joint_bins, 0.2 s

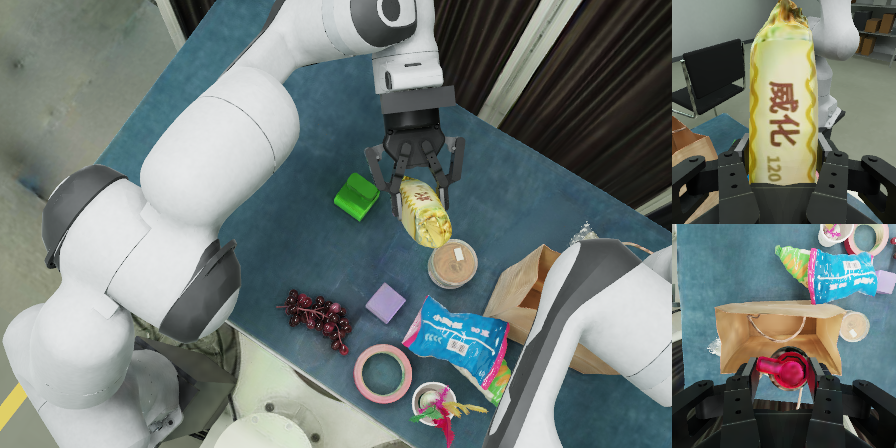R joints -11 -10 9 -114 2 104 123, 506 -267 408, 0 0 -100, -15 99 0, 39. L joints -18 24 18 -90 -53 60 89, 470 20 381, -68 -64 -36, -69 73 1, 48. Camera 202 -32 1377, 18 13 -98, 59 -81 0

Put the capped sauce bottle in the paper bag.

128 128 128 128 128 128 128 54 128 128 129 128 128 128 128 144
